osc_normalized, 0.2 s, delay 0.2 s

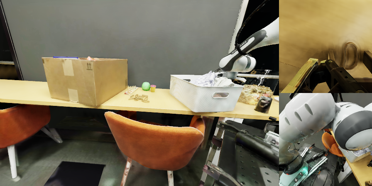R 410 -603 9, 0 0 -100, -87 49 0, 53. Camera 348 417 292, 63 -71 -31, -74 -68 5

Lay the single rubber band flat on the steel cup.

[-0.003, 0.001, 0.003, 0.000, 0.000, 0.000, 0.78]
